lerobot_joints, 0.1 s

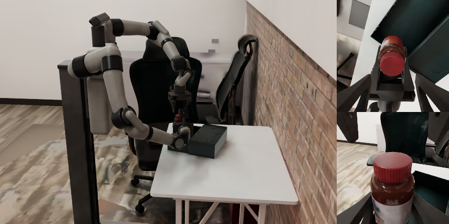R joints -19 26 -50 -76 27 -26 -70, 351 91 140, -33 94 -7, 94 33 0, 43. L joints -81 35 -89 -104 -114 -65 12, 353 90 220, -1 0 -100, 92 39 -1, 55. Camera 515 -1744 881, -11 93 -34, 99 12 0
{"right_j1.pos": -18.5, "right_j2.pos": 26.2, "right_j3.pos": -49.6, "right_j4.pos": -76.4, "right_j5.pos": 26.7, "right_j6.pos": -25.9, "right_j7.pos": -69.8, "right_grip.pos": 48, "left_j1.pos": -81.4, "left_j2.pos": 34.7, "left_j3.pos": -88.7, "left_j4.pos": -103.7, "left_j5.pos": -114.0, "left_j6.pos": -64.5, "left_j7.pos": 12.2, "left_grip.pos": 61}

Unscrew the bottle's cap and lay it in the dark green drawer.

{"right_j1.pos": -18.5, "right_j2.pos": 26.2, "right_j3.pos": -49.6, "right_j4.pos": -76.4, "right_j5.pos": 26.8, "right_j6.pos": -26.0, "right_j7.pos": -69.8, "right_grip.pos": 0, "left_j1.pos": -81.4, "left_j2.pos": 34.6, "left_j3.pos": -89.0, "left_j4.pos": -103.5, "left_j5.pos": -114.1, "left_j6.pos": -64.4, "left_j7.pos": 12.4, "left_grip.pos": 63}
